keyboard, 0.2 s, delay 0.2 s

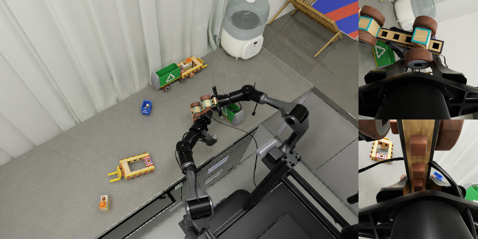R 136 1070 734, -95 28 -11, -22 -39 89, 31. L 135 1005 640, 53 17 83, 33 -95 -2, 51. Camera 1302, 0 85 52, 100 0 0

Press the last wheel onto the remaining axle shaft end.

R> x31 L> a1 r1 w2 x41
